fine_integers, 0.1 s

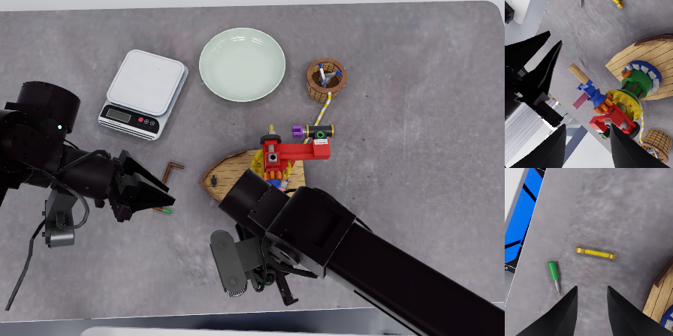R 201 9 144, -7 25 -97, 94 35 2, 22. L 278 140 243, -8 -74 -66, 67 45 -59, 31. Camera 148 13 748, 32 0 -95, 0 -100 0
20138,883,14409,-16600,-24102,-2468,2173,27812,14035,24279,10066,24785,-11542,3059

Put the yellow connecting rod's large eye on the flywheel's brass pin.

19867,1530,12859,-12576,-27609,-2429,2212,27630,14174,24285,9959,24922,-11533,3088
